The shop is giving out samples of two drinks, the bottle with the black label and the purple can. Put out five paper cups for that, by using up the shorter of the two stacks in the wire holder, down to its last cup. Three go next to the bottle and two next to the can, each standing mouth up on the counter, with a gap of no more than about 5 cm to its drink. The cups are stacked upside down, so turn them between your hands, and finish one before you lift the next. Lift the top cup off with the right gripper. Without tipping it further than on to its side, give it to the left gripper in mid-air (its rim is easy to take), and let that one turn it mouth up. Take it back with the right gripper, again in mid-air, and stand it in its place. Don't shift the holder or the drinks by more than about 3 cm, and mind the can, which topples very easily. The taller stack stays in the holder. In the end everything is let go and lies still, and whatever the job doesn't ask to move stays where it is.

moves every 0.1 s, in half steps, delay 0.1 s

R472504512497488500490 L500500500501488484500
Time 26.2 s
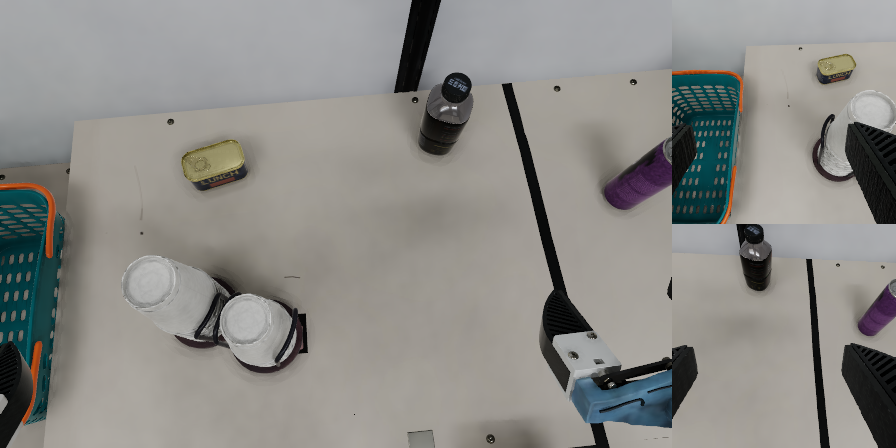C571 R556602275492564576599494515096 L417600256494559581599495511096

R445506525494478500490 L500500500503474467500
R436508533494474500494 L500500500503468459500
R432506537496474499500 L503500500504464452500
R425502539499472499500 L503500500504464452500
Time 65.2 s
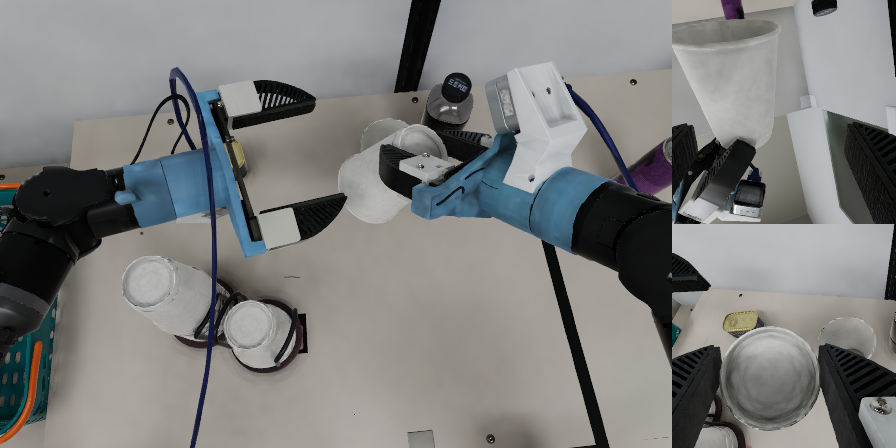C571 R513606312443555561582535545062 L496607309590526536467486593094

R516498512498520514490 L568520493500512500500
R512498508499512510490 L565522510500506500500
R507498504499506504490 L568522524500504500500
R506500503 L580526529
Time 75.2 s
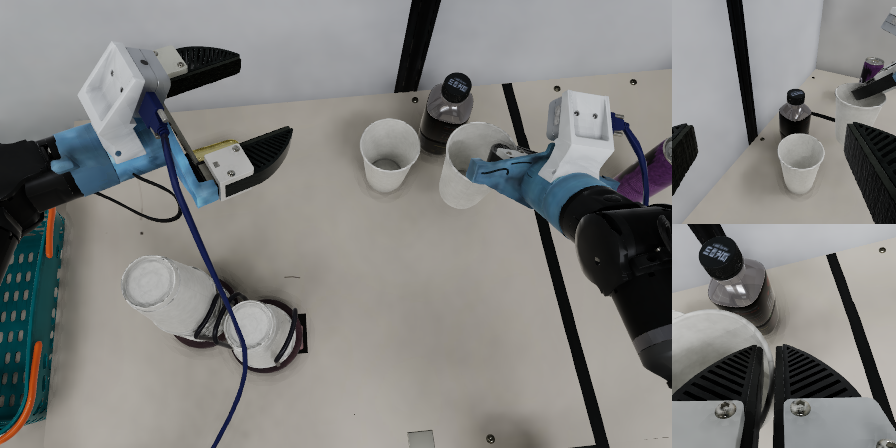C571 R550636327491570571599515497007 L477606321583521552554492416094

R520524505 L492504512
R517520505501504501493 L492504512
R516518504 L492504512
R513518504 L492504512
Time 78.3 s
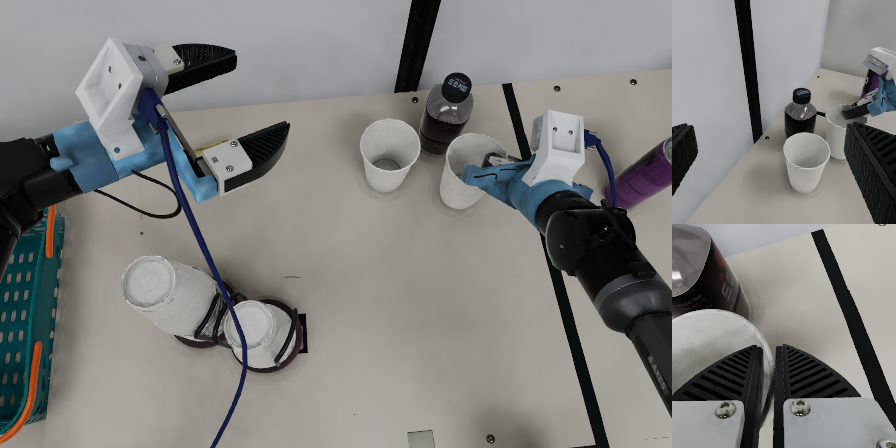C571 R554656334495571571599515492007 L476606323582522554556493418094

R496506507503500500521
R497502503503500500521
R497500500501500501516
hold
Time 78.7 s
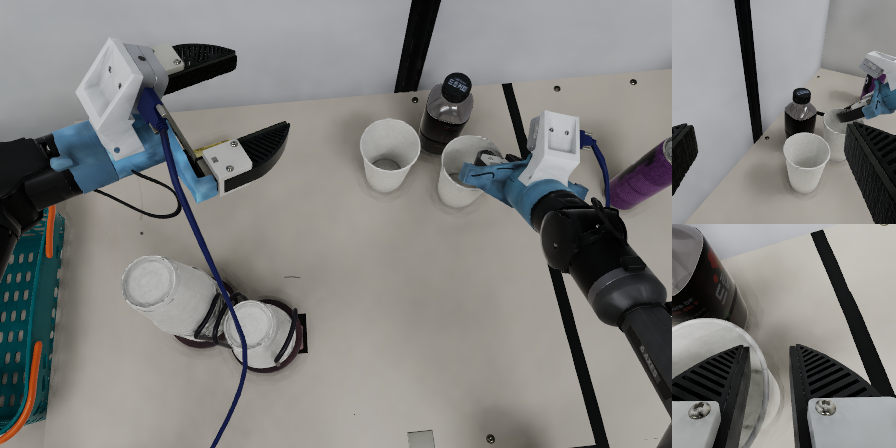C571 R555658335495570572598516492025 L476606323582522554556493418094

R496500499
R496500499
hold
R497472489 L500500500473494482500
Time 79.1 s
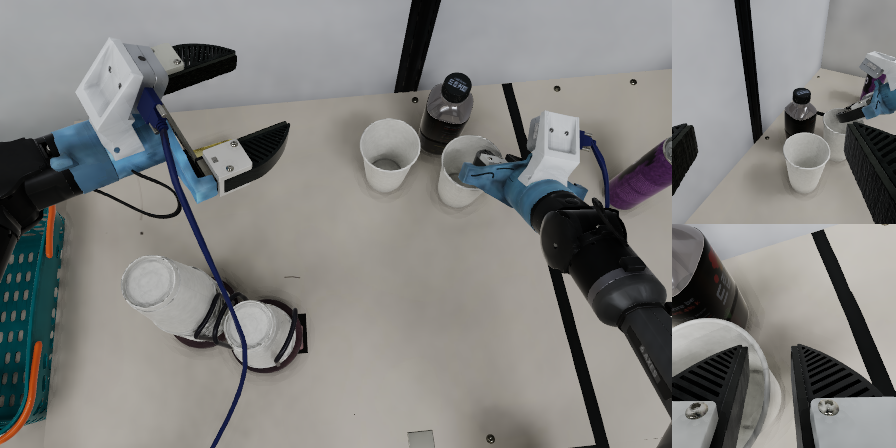C571 R554658335495570572598516492026 L476606323582522554556493418094

R498444479 L500500500448486464500
R499420472 L500500500428480451500
R491406469501496499540 L499498501421478447500
R484404465501494499540 L499498501418478444500
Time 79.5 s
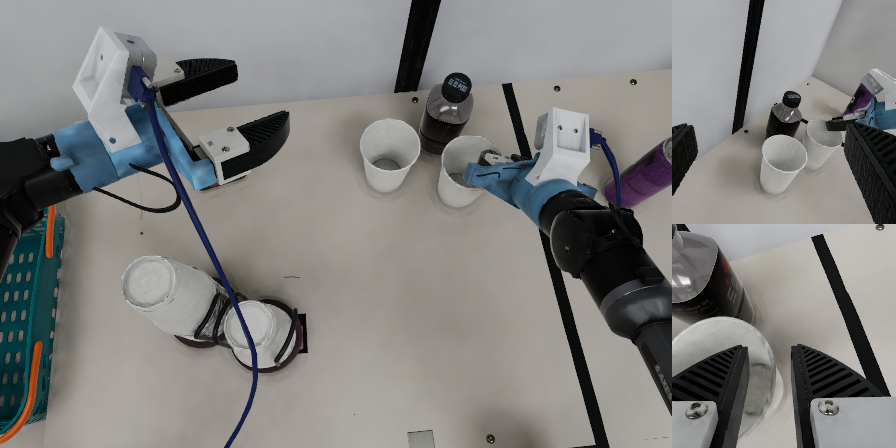C571 R554651332494570571598516492033 L477606322581522554558461429094

R478412462500492497540 L499498501419478445500
R455434457498482496527 L499498501419476445500
R435454455497474494515 L499498501419476445500
R424468455497470494505 L499498501421478447500
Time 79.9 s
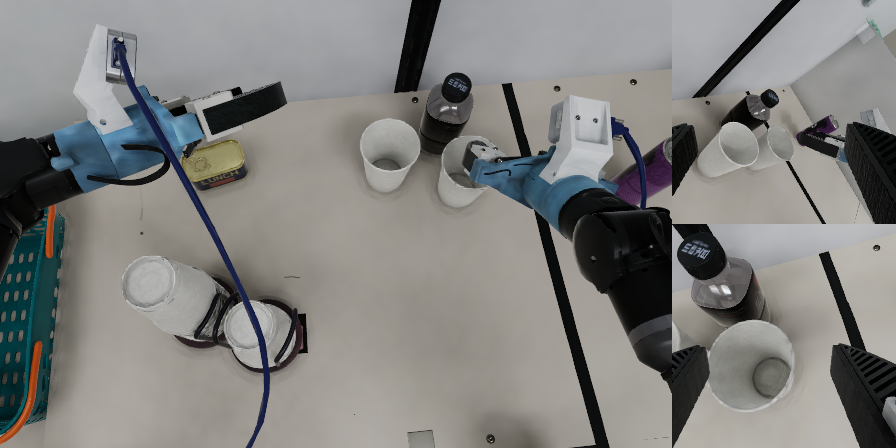C571 R551639327492570571599515497082 L477605322580523555547420464094

R417476454497468494500 L500496500421478447500
R414480454498466496500 L500496500419478445500
R414482454498466496500 L499496501421478447500
R415484453498466496500 L499496501421478447500
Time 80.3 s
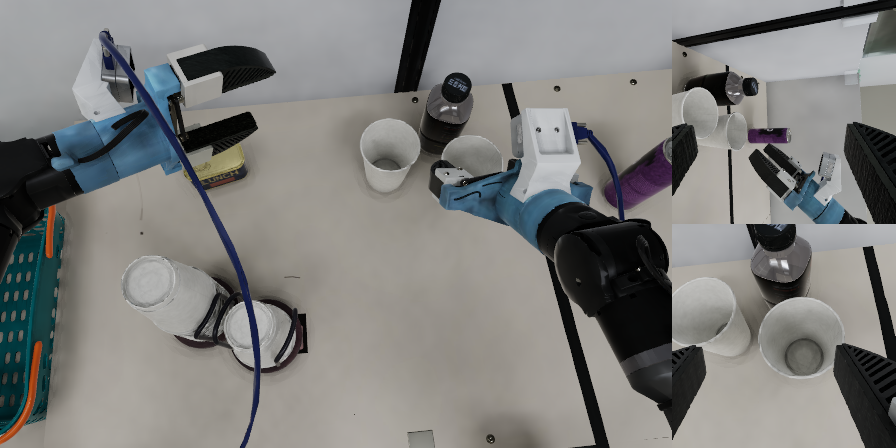C571 R537636320482571568598512514084 L477604323579524556522403511094

R414488448498466496500 L499496501421478447500
R417488448498466496500 L499496501422478448500
R418488444500466494500 L499496501422478448500
R421490441498466493500 L499496501421478447500
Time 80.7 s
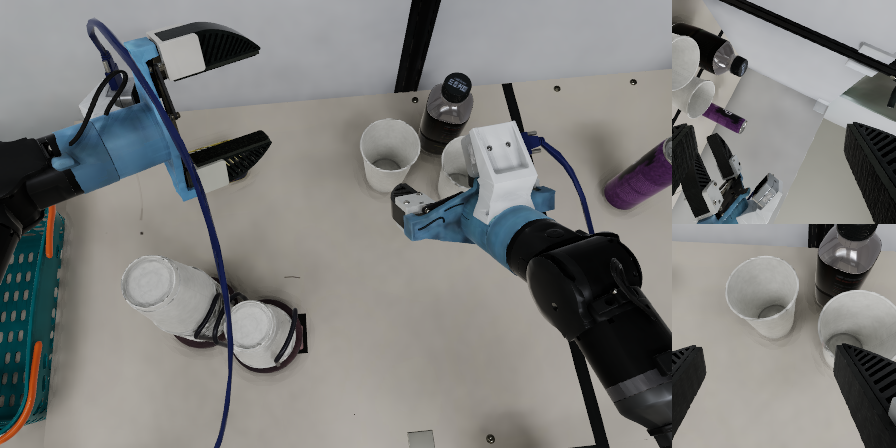C571 R524635313472572563595510531084 L477604323579525556490416553094

R424490441498466493500 L499496501422478448500
R426492441498466493500 L499496501421478447500
R426488441501466493500 L499496501421476447500
R428484442503466494500 L499496501422478448500
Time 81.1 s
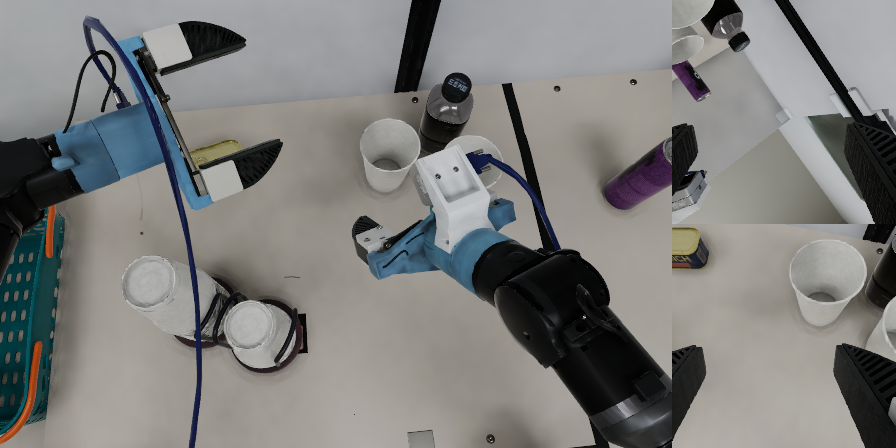C571 R510635304463574556588508547084 L477603324579527555461454580094

R429480441503466494500 L499496501448484464500
R429480438503466494500 L499496499474492481500
R432482438503466494500 L499496499494498494500
R435486435503466494500
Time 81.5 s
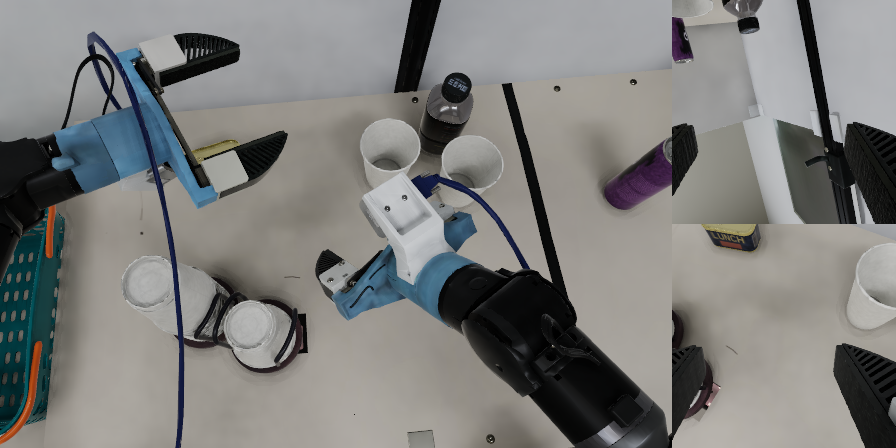C571 R498634295456575549579506561084 L476604325580527554448486584094

R436490434503464494500 L500496500
R439492436503466494500 L500494500
R438496435504466493500 L500494500
R439500434503466494500 L500494500
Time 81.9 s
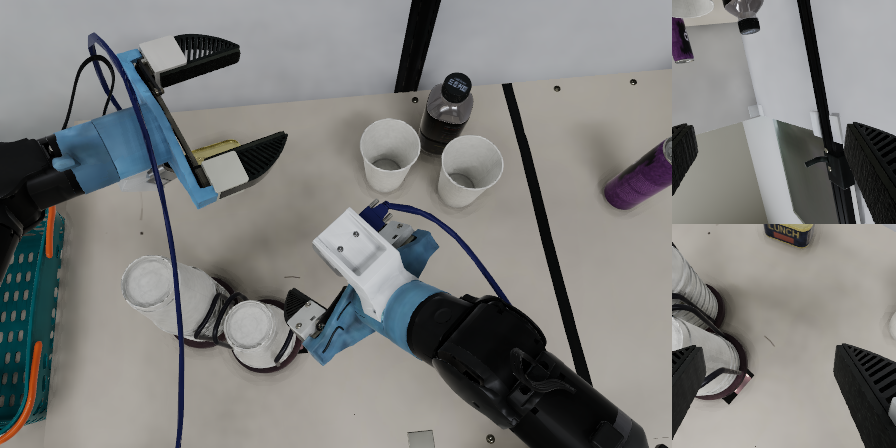C571 R488633284449576542567504575084 L476604325580527554448486584094

R443504438501468493500 L500494500
R462502456501476493500 L499494499
R466500460501480496500 L500496500
R471500464501482496500 L500496500
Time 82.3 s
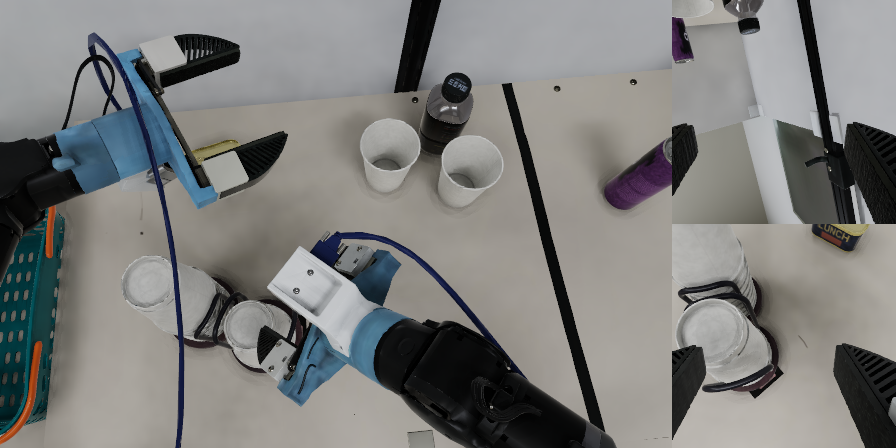C571 R479634275446577535555501584084 L476604325580527554448486584094

R472500465501482496500 L500496500
R474500470501484496500 L499496499
R480500475500486497500
R482500478501488499500
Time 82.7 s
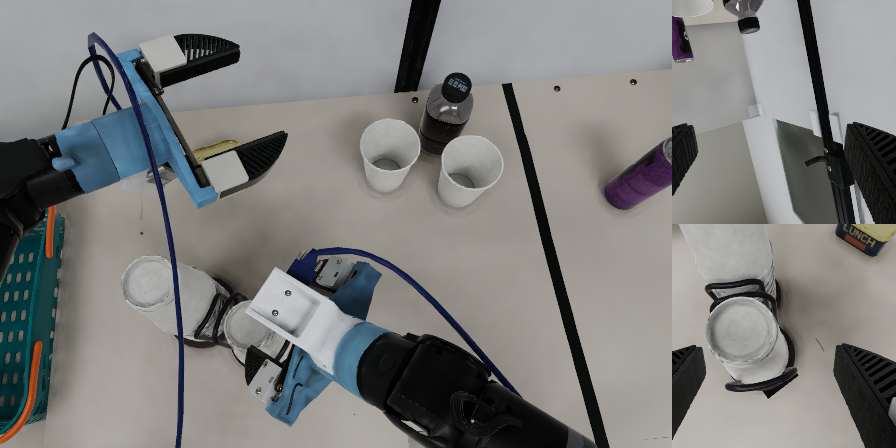C571 R475635270444577531549500587084 L476604325580527554448486584094

R484500479501488499500
R482498478500488497500
R482498478500488497500
R484496479500490500500
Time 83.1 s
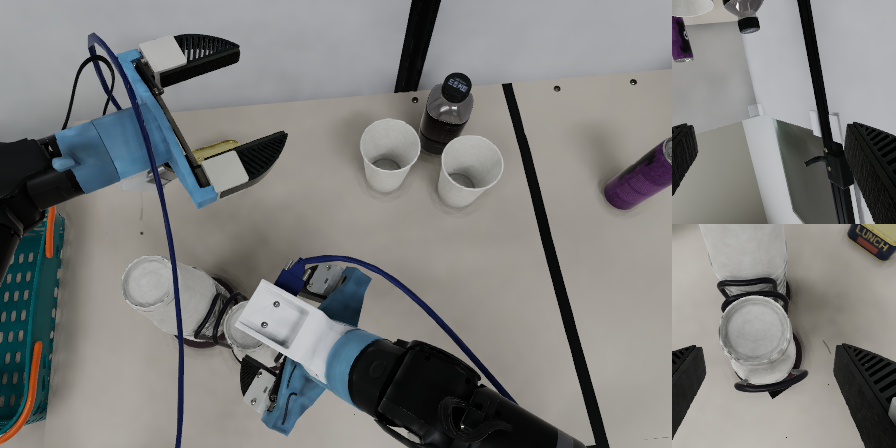C571 R473636268444578529544499590084 L476604325580527554448486584094

R488496483500494500500
R493496487
R496496490
R496496493
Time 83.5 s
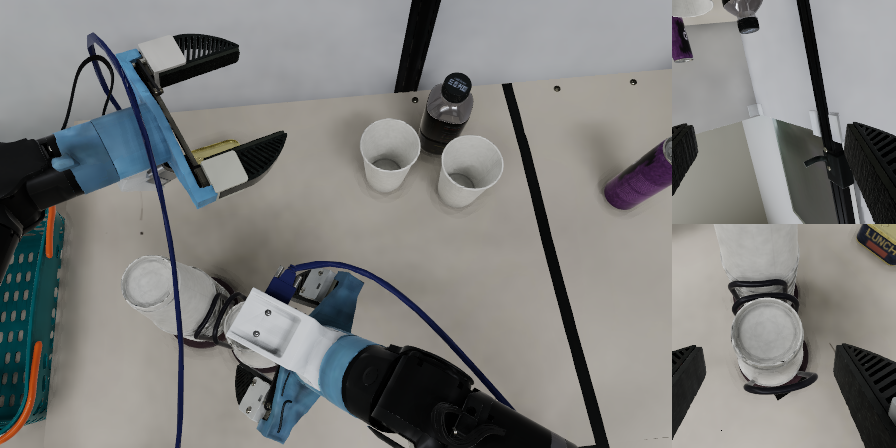C571 R472636267443578527542499591084 L476604325580527554448486584094

R496496493
R496496493
R497496494
R497496494
R497496494
R497496494
R497496494
R497496494
R497496494
R498498496
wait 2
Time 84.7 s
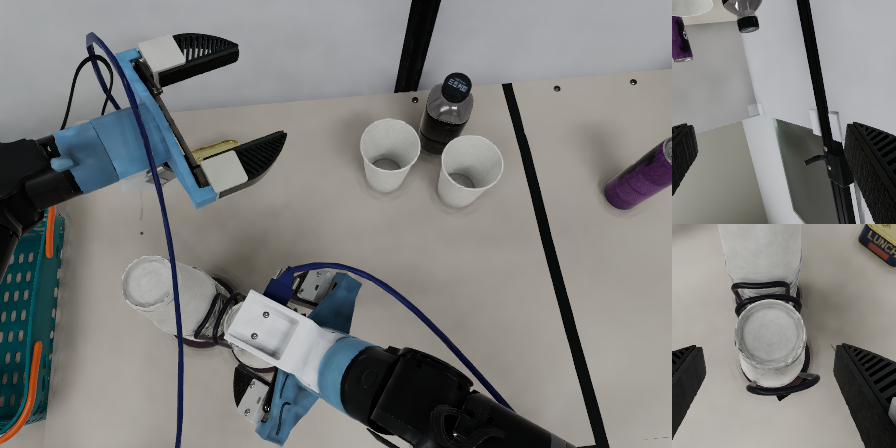C571 R472635266443577527542499591084 L476603325580527554448486584094

hold
R482522505
R465546514
R459550517
R462546516
R471542513
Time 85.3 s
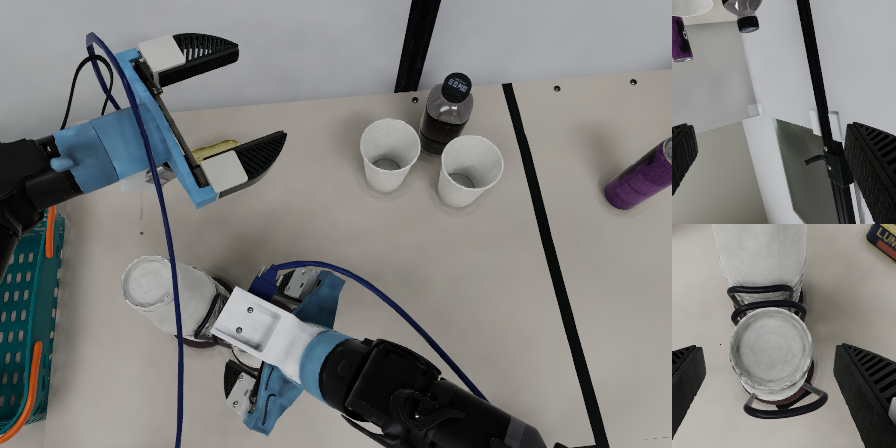C571 R467641268444578527541499591084 L476603325580527554448486584094

R476532510
R482526508
R489516503500500500470
R496508502500500500470
